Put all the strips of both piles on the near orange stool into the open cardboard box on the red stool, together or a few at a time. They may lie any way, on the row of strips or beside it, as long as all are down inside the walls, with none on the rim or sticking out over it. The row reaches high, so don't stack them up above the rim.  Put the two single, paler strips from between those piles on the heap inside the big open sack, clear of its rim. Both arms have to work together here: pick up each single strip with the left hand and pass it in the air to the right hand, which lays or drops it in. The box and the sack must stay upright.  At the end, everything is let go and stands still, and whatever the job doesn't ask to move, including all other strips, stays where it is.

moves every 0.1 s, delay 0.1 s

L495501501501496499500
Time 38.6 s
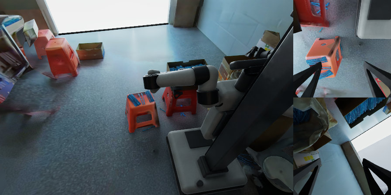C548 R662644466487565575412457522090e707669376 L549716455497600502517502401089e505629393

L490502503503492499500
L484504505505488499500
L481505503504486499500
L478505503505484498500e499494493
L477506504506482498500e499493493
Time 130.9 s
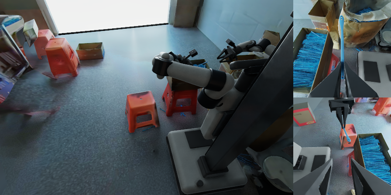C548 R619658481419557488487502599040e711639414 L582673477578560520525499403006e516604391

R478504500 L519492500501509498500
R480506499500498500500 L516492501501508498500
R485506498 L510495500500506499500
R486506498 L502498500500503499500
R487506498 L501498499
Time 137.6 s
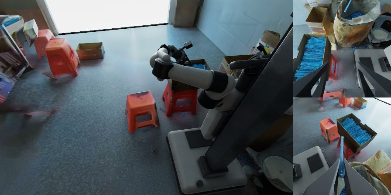C548 R662657471424557532540500592009e709670380 L570658474581558511515499401059e516601383

R539502492500513500500
R538505491499514500500
R536506490499514500500
R533506490499513500500e489513486
R533508489499514500500e488514486
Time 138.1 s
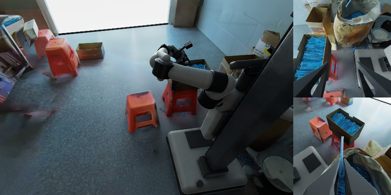C548 R679659467433558547558500581009e705674371 L570658474581558511515499401059e516601383

R532508487499514499500
R526509488499512499500
R527511488498513499500
R532513486498515499500
R528511487498513499500e487511489
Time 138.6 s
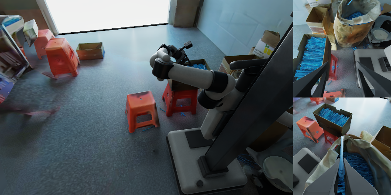C548 R693663461446560559574501567009e699678364 L570658474581558511515499401059e516601383

R527513488498514499500e487512491
R527514487499514499500
R524512488499512499500
R522518489499511499500
R523524490499511498500
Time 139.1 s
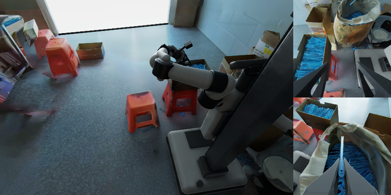C548 R706670456460562567587502550009e693683358 L570658474581558511515499401059e516601383

R516519492499507499500
R509519495499505499500e487512497
R509526497499504498500e483516497
R505528497
R503523498
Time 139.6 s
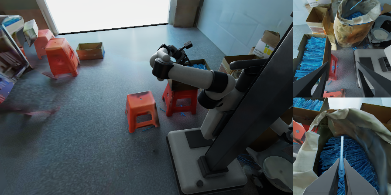C548 R712682453467564569591502541009e687688354 L570658474581558511515499401059e516601383

R501517499
R501514499
R503506499e493508502
R502503500e495507503
R500498501501501500527
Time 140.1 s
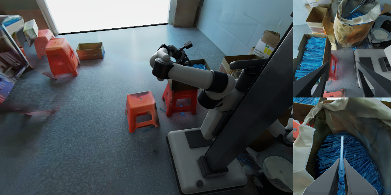C548 R713689452468564570592501540009e682691353 L570658474581558511515499401059e516601383

R500499500501501500527
R500500500501500500517
hold
hold
hold
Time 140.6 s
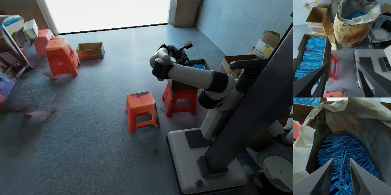C548 R713689453468564570592501540034e682691353 L570658474581558511515499401059e516601383

hold
R500488500500500499506
R500476500500500499506
R500466501500500500516
R498465502500499501513
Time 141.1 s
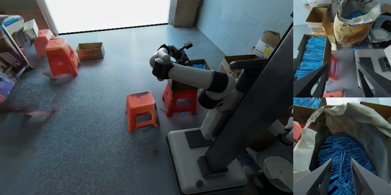C548 R713683452470564571592500540043e684690355 L570658474581558511515499401059e516601383

R499471501500500501507
R498475501500499501514
R499475501500499501514
R500476501500500500507
R499481501
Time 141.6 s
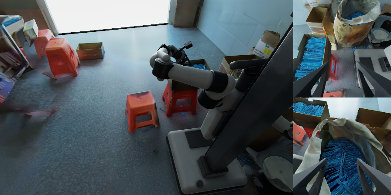C548 R713669452469564571592500540065e692685359 L570658474581558511515499401059e516601383

R499489500
R501492500500500500505e507490499
R501491500499500501505e507490499
R501491500
R500494500
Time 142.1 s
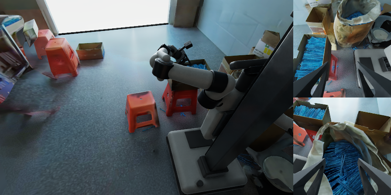C548 R712663453469564570591500541069e696681360 L570658474581558511515499401059e516601383

R502494499
R501494499
R501494500
R501495500
R502496499
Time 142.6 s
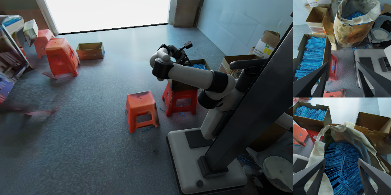C548 R712660453468564570591500541069e697679361 L570658474581558511515499401059e516601383

R501498499
hold
hold
hold
hold
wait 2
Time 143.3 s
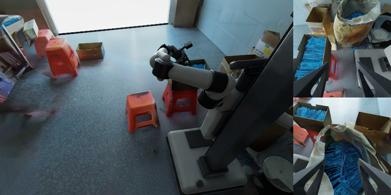C548 R712659453469564570591501541069e698678361 L570658474581558511515499401059e516601383

hold
hold
hold
hold
hold
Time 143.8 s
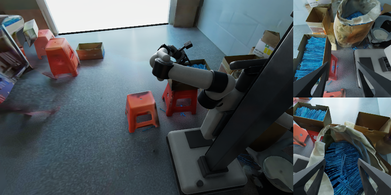C548 R713659453469564570591501540069e698678361 L570658474581558511515499401059e516601383

hold
hold
hold
hold
hold
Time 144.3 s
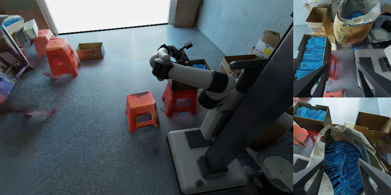C548 R713659453469564570591501540069e698678361 L570658474581558511515499401059e516601383

done
